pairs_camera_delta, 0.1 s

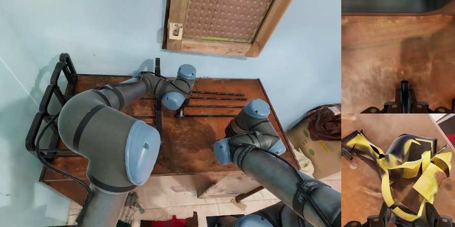R 245 146 901, -15 55 82, -58 63 -52, 51. L 40 7 1021, -10 56 82, -6 -83 56, 10. Camera 856, 10 -56 -82

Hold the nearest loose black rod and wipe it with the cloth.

R: position x=+67 y=-25 z=+24 rotation rx=-3.5 ry=+12.9 rz=+21.9 grip=-39 | L: position x=+1 y=-4 z=-5 rotation rx=-0.1 ry=+1.0 rz=+1.5 grip=-10
